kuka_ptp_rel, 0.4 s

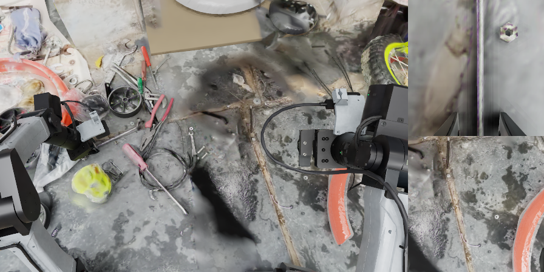R joints -13 77 98 -84 -7 -12, 273 -295 312, 47 1 -88, 1 -100 -1, 98. L joints 14 118 77 -43 18 74, 393 291 14, 17 -28 -94, -87 -49 -1, 31. Camera 51 -50 859, 40 0 -91, -1 -100 0

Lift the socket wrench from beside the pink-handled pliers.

L: PTP_REL {A1 0.17, A2 -0.12, A3 -0.11, A4 0.22, A5 0.25, A6 0.21}
L: GRIP(0.0)
